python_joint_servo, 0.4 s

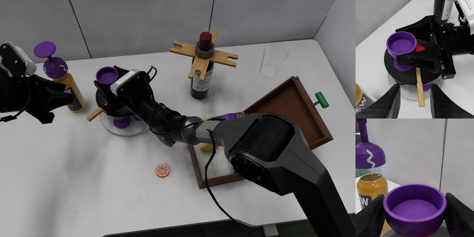R joints 44 139 -86 3 -45 -1, 473 131 157, 73 68 0, 68 -73 -2, 56. L joints 8 90 -61 -60 54 97, 385 210 223, 45 -62 -64, -81 -59 0, 29. Camera 17 1 694, 51 -5 -86, -10 -99 0
right.servo_j([0.762, 2.431, -1.505, 0.045, -0.784, -0.010])
right.gripper.move(0.056)
left.servo_j([0.137, 1.570, -1.073, -1.047, 0.937, 1.696])
left.gripper.move(0.029)

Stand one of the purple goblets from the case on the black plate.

right.servo_j([0.762, 2.431, -1.505, 0.045, -0.778, -0.017])
right.gripper.move(0.071)
left.gripper.move(0.030)
